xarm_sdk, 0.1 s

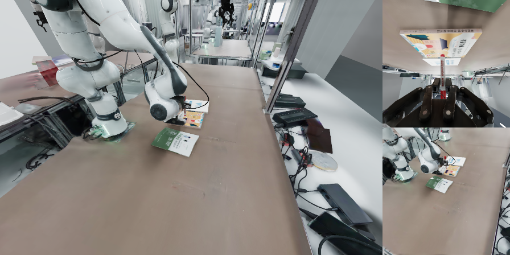R 404 207 148, -2 92 -40, -100 -3 -2, 15. Camera 649 -514 580, -20 74 -64, 96 27 0
arm.set_servo_cartesian([403.8, 207.2, 147.7, -177.6, 66.2, -86.2])
arm.set_gripper_position(194)

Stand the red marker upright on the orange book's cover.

arm.set_servo_cartesian([410.9, 221.5, 135.2, -177.5, 68.8, -87.2])
arm.set_gripper_position(0)
